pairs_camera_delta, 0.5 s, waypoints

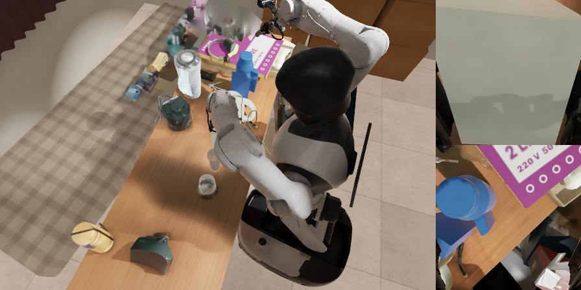R 234 -539 1217, -26 -5 96, 89 -40 22, 119. L 26 -69 1217, 6 36 93, 95 26 -17, 98. Camera 1165, 0 -51 -86

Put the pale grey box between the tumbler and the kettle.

R: rotation rx=+0.0 ry=-0.1 rz=+0.0 grip=+1 | L: position x=+1 y=+0 z=-1 rotation rx=+0.0 ry=-0.2 rz=+0.0 grip=+18
